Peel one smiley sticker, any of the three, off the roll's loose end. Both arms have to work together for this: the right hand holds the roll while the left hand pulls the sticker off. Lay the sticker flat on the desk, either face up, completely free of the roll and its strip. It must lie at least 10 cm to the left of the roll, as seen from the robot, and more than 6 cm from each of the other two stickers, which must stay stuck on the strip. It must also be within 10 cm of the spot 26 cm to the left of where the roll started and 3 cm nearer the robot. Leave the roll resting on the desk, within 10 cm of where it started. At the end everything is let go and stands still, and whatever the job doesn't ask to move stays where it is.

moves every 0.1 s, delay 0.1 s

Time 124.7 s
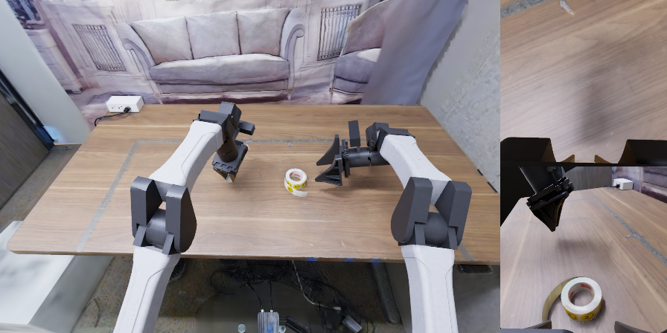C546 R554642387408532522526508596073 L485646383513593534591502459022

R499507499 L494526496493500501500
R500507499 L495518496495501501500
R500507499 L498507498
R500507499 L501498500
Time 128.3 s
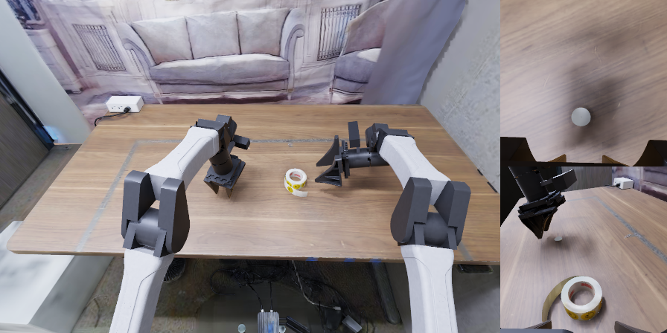C546 R554644387408532522526509596073 L479648371510597522591500459043

R499503500 L502460511517501494500
L503475510512501496500
L504486509508501497500
L504490505506501497500
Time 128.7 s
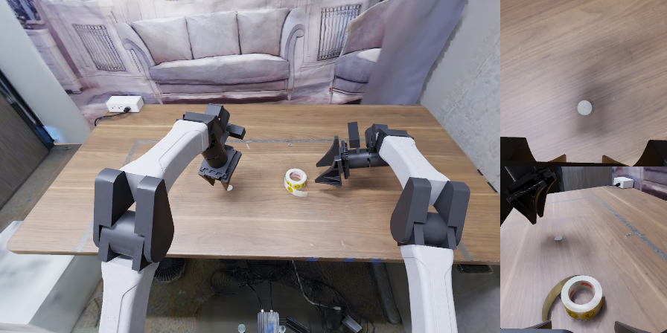C546 R554644387408532521526509596073 L479641373513594532591501459043

L503490504505501498500
L503489503505501498500
L503488504505501498500
L503488504505501498500
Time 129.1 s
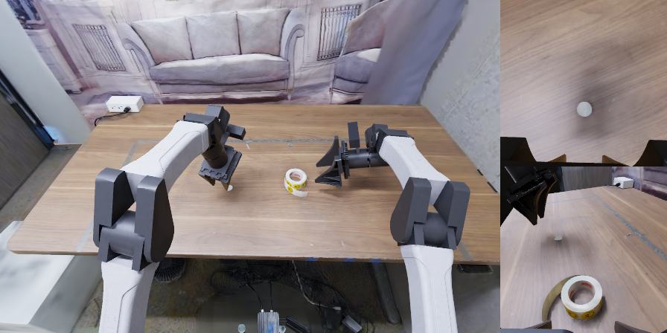C546 R554644387408532521526510596073 L479641373513594532591501459043

L503488504505501498500
L503488504505501498500
L503488504505501498500
L502488503505501498500
L502488502504501498500
L502489502503500499500
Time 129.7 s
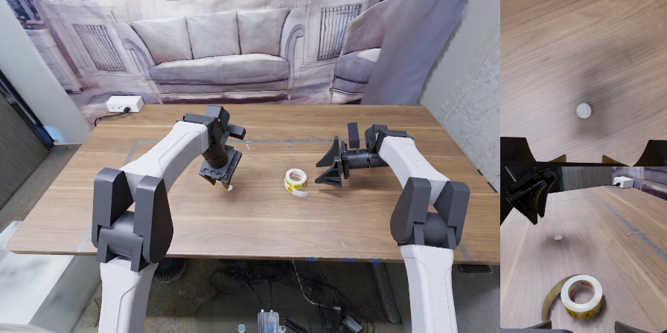C546 R554644387408532522526509596073 L479640373515593533591501458043

L501491502
L501493502
L501493502
L500493502
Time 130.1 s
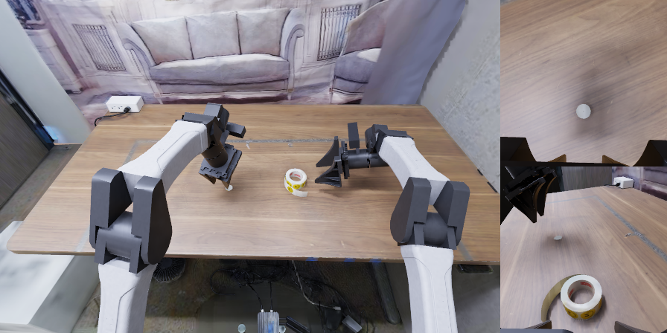C546 R554644387408532522526509596073 L480640373515593534591500458043

L501493502
L501493502
L501493502
L501493502
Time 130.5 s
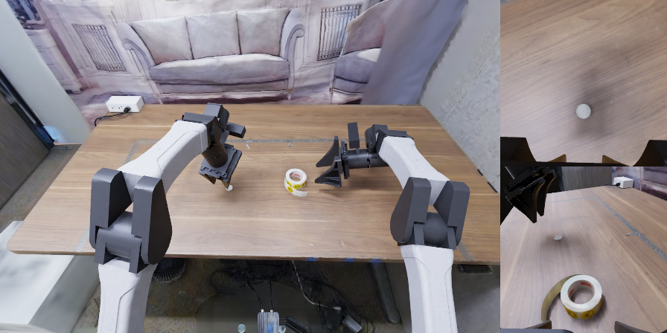C546 R554644387408532522526509596073 L480640373515593534591500458043

L501493502
L501493502
L501493502
L501493502
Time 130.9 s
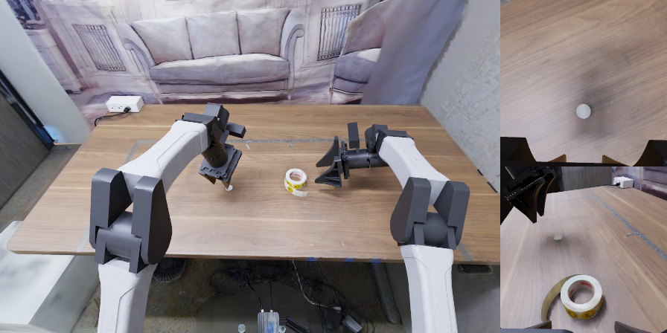C546 R554644387408532522526509596073 L480640373515593534591500458043

L501493502
